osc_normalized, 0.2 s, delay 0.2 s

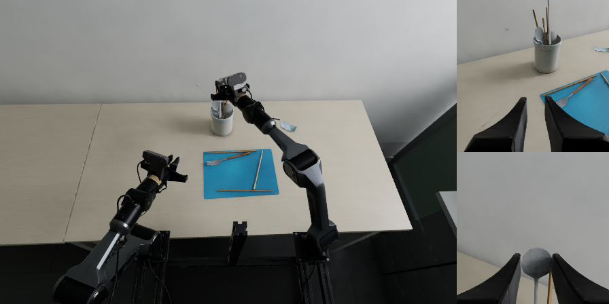R 565 49 307, 84 51 -18, 50 -86 -14, 31. L 247 214 246, 86 -31 -42, -34 -94 0, 18. Camera -188 39 1046, 51 -2 -86, 0 -100 2

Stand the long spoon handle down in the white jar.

[-0.008, -0.001, -0.112, 0.000, 0.000, 0.000, 1.00, 0.000, 0.000, 0.000, 0.000, 0.000, 0.000, 0.62]
